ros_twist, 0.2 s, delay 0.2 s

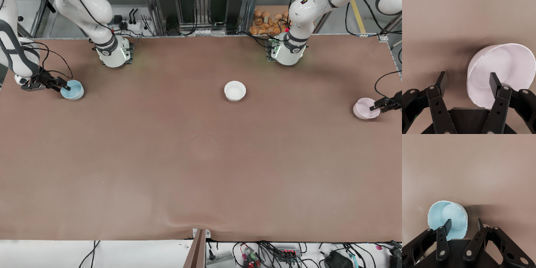R 228 -792 37, 1 23 -97, -3 -97 -23, 71. L 369 947 35, -1 -23 -97, -3 -97 23, 70. Camera 855 32 1036, -33 -3 -94, 0 100 -3

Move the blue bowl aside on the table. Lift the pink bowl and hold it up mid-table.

right_twist: {linear: {x: 0.000, y: 0.000, z: 0.000}, angular: {x: -0.02, y: 0.01, z: -0.01}}
right_gripper: {position: 0.030}
left_twist: {linear: {x: 0.000, y: 0.000, z: 0.000}, angular: {x: -0.02, y: 0.02, z: 0.00}}
left_gripper: {position: 0.030}
